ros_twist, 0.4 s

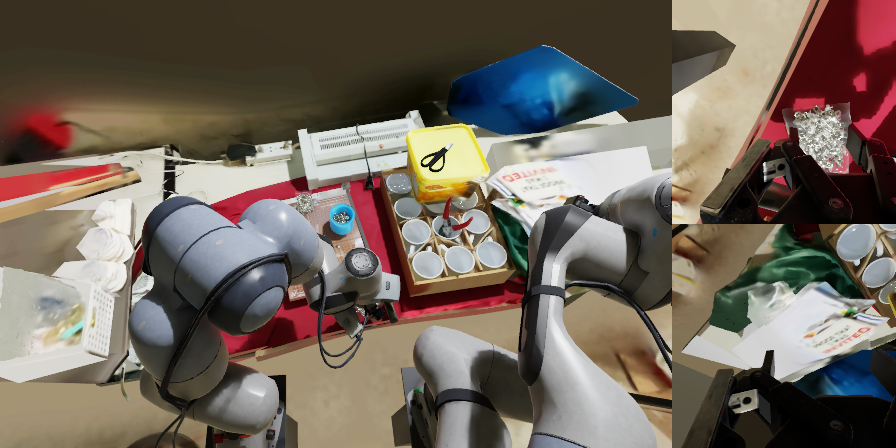R 244 -508 419, 40 -32 -86, 62 79 -1, 88. L 245 -72 11, 6 -7 -100, 81 58 0, 48. Camera -123 16 1096, 51 -2 -86, -6 -100 -1

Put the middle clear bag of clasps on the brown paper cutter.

right_twist: {linear: {x: 0.000, y: 0.000, z: 0.000}, angular: {x: 0.00, y: 0.00, z: 0.00}}
right_gripper: {position: 0.088}
left_twist: {linear: {x: 0.009, y: -0.002, z: 0.009}, angular: {x: -0.01, y: -0.03, z: 0.01}}
left_gripper: {position: 0.001}
